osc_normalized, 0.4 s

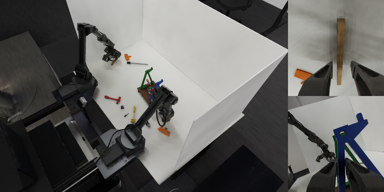R 335 -99 164, 28 89 35, 93 -15 -34, 11. L 359 470 29, 24 9 -97, -36 93 0, 29. Camera -222 -696 1231, 36 46 -81, 79 -61 0

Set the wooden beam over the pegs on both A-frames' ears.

[0.000, 0.000, 0.000, 0.000, 0.000, 0.000, 1.00, 0.018, 0.003, -0.064, 0.000, 0.000, 0.000, 0.18]
